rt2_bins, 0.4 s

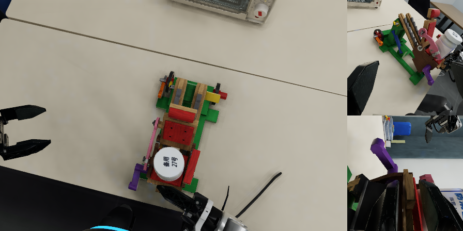R 167 -10 108, 30 96 1, 0 -1 100, 21. L 223 226 219, 47 -85 -25, -71 -53 46, 81. Camera 143 -40 808, 25 6 -97, 23 -97 0

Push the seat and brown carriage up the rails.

0 128 128 129 129 129 128 201 128 128 128 128 128 128 0
